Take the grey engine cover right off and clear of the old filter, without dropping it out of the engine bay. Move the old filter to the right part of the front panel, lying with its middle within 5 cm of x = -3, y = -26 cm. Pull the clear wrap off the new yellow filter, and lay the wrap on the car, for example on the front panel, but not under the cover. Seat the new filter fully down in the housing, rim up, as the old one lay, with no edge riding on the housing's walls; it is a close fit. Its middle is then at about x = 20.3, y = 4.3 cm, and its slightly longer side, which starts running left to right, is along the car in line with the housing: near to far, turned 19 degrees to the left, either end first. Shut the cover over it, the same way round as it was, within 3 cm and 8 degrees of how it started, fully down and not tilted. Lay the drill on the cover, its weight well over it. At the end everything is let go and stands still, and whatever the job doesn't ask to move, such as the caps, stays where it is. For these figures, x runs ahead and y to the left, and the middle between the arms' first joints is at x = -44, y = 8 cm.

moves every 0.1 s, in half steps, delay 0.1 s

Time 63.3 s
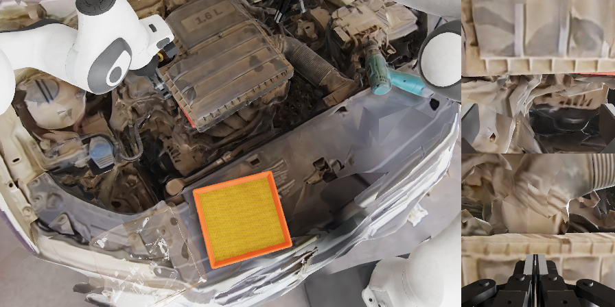C567 R531688436478597499554511417002e588599328 L450692382512597520555510417085e401580273

R499502512496502500499 L497500508502504500500
R497502512 L499498508
R497502512498502500499 L499498508
R497502506 L499498506
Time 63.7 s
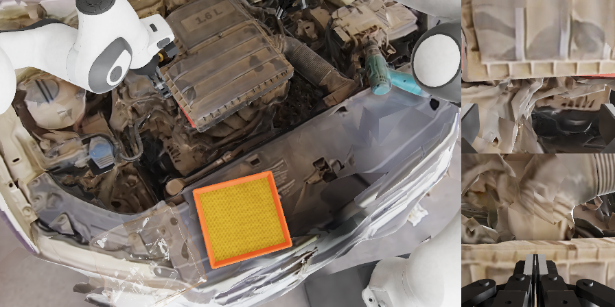C567 R532688439477597498553511416002e587602329 L450692382513597520553510416085e401580273

R496502500 L497498506
R496502496 L496500504
R496502496 L494498503
R496504496 L494498503
R496504496 L494498503
R496502498 L496498502
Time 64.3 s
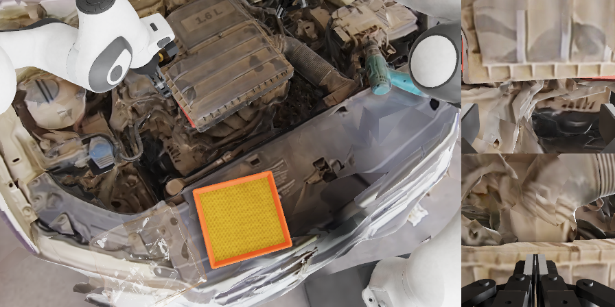C567 R531688438477597498553510416002e587602330 L450692383513597520553510416085e401580274

hold
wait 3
R491520509500494500499 L503522494500496500500
R482538518502490500499 L509542489502490500500
R484562518502492500499 L509566495502492500500
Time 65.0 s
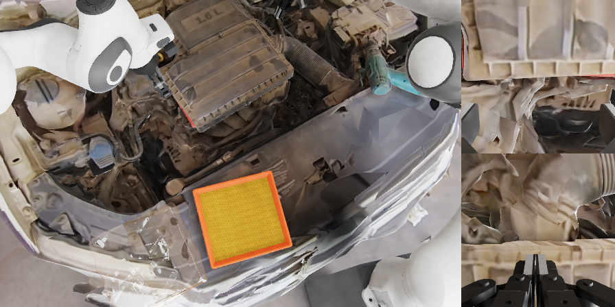C567 R529691440477597497556510418002e586605331 L450695382512597520556510418085e401582275

R493566513 L504570504
R501538506 L495542509
R501530506 L497532510
R496530504 L503530506
